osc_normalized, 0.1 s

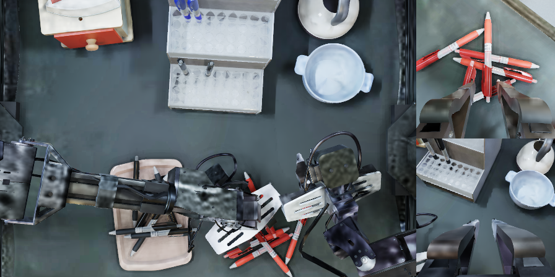R -13 -171 170, 66 22 -72, 33 -95 2, 16. L -162 -101 39, -32 -27 -91, -64 77 0, 26. Camera 1 1 852, 2 -1 -100, 1 -100 1

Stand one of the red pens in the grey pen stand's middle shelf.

[0.000, 0.000, 0.000, 0.000, 0.000, 0.000, 0.49, -0.005, -0.005, -0.014, 0.000, 0.000, 0.000, 0.13]
